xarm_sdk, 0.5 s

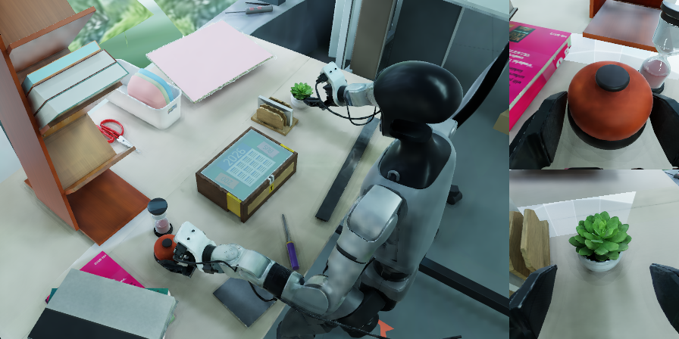R 371 -308 69, 85 -14 -51, -17 -99 0, 80. L 369 321 55, 91 21 -35, 24 -97 2, 64. Camera -129 679 1012, 38 -52 -76, -81 -59 0
right.set_servo_cartesian([371.0, -307.6, 68.9, -179.9, -59.1, -9.6])
right.set_gripper_position(809)
left.set_servo_cartesian([369.3, 321.3, 55.4, 176.8, -69.5, 16.7])
left.set_gripper_position(650)

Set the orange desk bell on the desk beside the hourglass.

right.set_servo_cartesian([371.2, -307.6, 69.0, -179.9, -59.0, -9.6])
right.set_gripper_position(814)
left.set_servo_cartesian([367.8, 341.5, 14.1, 180.2, -69.2, 15.8])
left.set_gripper_position(232)
